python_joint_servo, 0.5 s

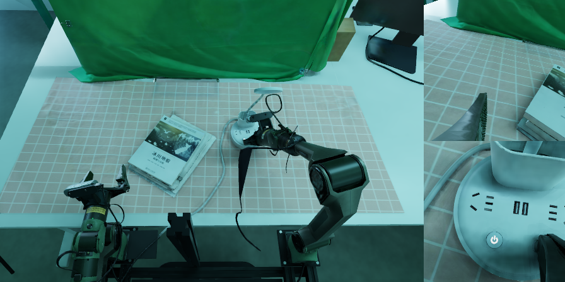R joints 18 99 -48 -1 10 1, 378 -181 46, 51 14 -85, 28 -96 1, 0. L joints 1 -4 2 7 18 -16, 176 318 148, 97 11 -23, 15 -97 18, 100. Camera -124 -2 889, 49 -1 -87, 2 -100 2
right.servo_j([0.306, 1.735, -0.838, -0.016, 0.175, 0.014])
right.gripper.move(0.000)
left.servo_j([0.009, -0.075, 0.034, 0.117, 0.317, -0.279])
left.gripper.move(0.100)

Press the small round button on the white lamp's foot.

right.servo_j([0.306, 1.748, -0.828, 0.019, 0.173, -0.016])
